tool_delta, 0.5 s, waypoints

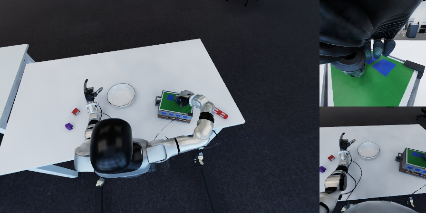R 105 732 436, -18 98 -11, 56 1 -83, 0, tips -8 -90 127, -9 -103 126, 0 -81 80, 14 -82 76, 29 -85 72. L -387 713 560, 54 -24 81, -84 -9 54, 88, tips -18 37 135, -21 148 127, 0 80 79, 14 84 74, 31 84 74. Camera 831, 0 87 50, 100 0 0

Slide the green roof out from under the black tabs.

R480479506499500500500i500500500 L500500500
